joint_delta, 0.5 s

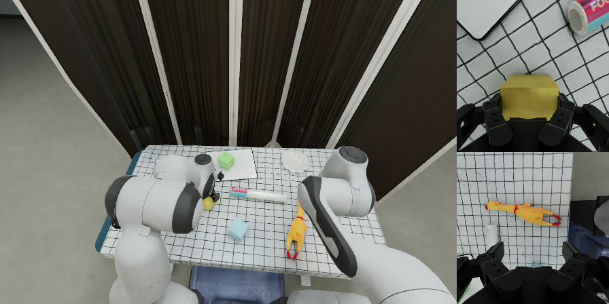R joints 0 -42 -1 -153 0 112 46, 331 -257 321, 1 1 -100, -100 3 -1, 85. L joints -12 16 4 -140 -2 157 -20, 480 177 57, 1 0 -100, -54 -84 0, 66. Camera -44 38 1094, 62 4 -78, 7 -100 0

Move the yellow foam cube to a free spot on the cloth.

L504501497501496500505519
